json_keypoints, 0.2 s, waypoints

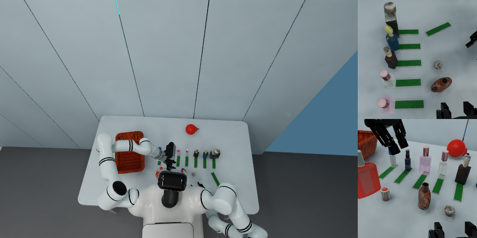R 160 -147 82, 74 30 -60, 37 -93 0, 42. L 272 -3 153, -2 -44 -90, -100 4 0, 31. Camera -183 -34 1470, 52 0 -85, 2 -100 1
{"right": {"points": [70.9, -182.7, 153.6, 148.6, -118.5, 81.5, 171.5, -176.0, 81.6]}, "left": {"points": [274.0, 50.6, 260.8, 246.2, -1.6, 153.3, 297.3, -3.8, 153.3]}}

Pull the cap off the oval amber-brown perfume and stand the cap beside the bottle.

{"right": {"points": [70.2, -182.7, 154.0, 147.7, -118.4, 81.5, 171.0, -177.0, 81.9]}, "left": {"points": [281.3, 159.6, 279.0, 254.6, 107.4, 171.1, 306.3, 105.6, 171.6]}}
